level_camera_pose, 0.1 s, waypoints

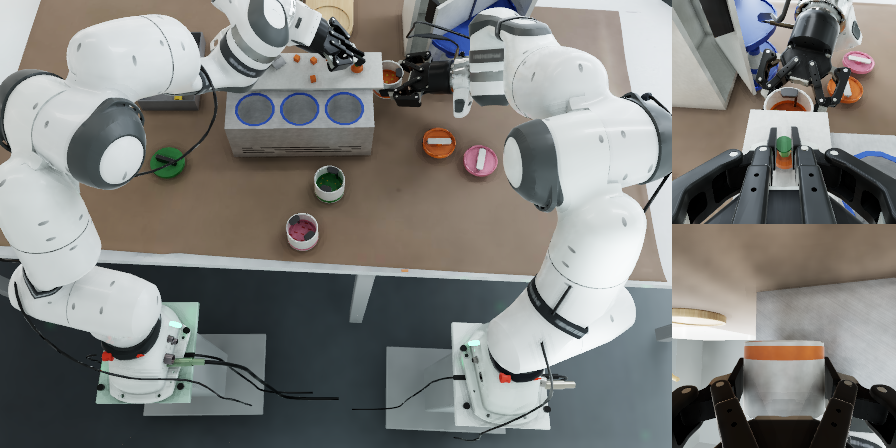R 129 1005 770, -88 41 25, -27 0 -96, 71. L 59 927 771, 77 64 5, 7 0 -100, 16. Camera 1094, 1 93 37, 100 -1 0
R532751443412541525473500404071 L515732443577564505507500400016

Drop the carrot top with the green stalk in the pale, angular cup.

R533752442412541524473499404031 L514732442576565505507500400000
